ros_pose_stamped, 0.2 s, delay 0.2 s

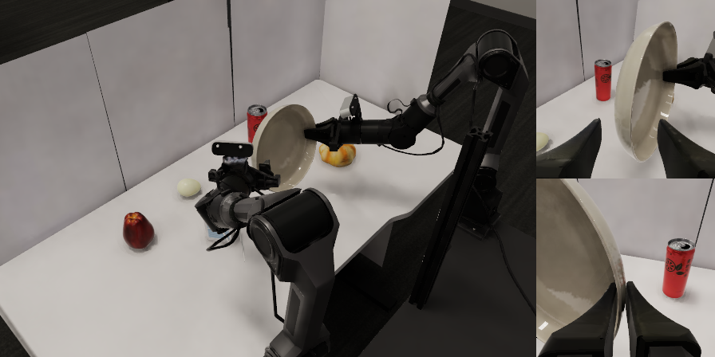R 350 -117 198, 86 47 -21, 46 -88 -11, 7. L 328 92 236, 47 -83 -31, -85 -52 10, 50. Camera -243 617 909, 52 -52 -68, -71 -71 0
right_pose: {position: {x: 0.3503, y: -0.1170, z: 0.1984}, orientation: {x: -0.762, y: -0.151, z: -0.600, w: 0.191}}
right_gripper: {position: 0.0070}
left_pose: {position: {x: 0.3279, y: 0.0923, z: 0.2361}, orientation: {x: 0.720, y: -0.368, z: 0.492, w: 0.322}}
left_gripper: {position: 0.0501}

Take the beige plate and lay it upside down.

right_gripper: {position: 0.0000}
left_pose: {position: {x: 0.3616, y: 0.0469, z: 0.2154}, orientation: {x: 0.722, y: -0.365, z: 0.494, w: 0.320}}
left_gripper: {position: 0.0496}
